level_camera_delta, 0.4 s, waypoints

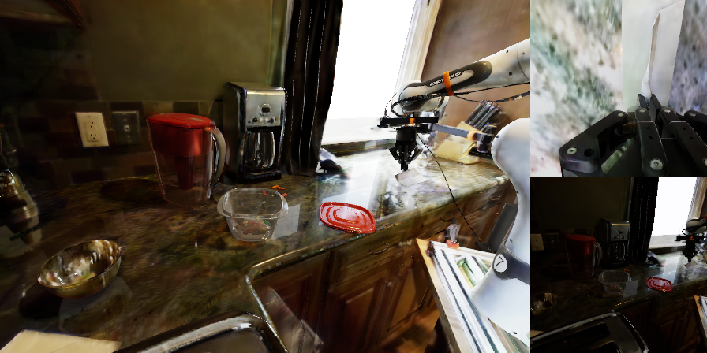R 609 311 932, 8 97 -22, 50 -23 -84, 8. Camera 366, 1 37 93, 100 -4 0

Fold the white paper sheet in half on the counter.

R505498511499503494492
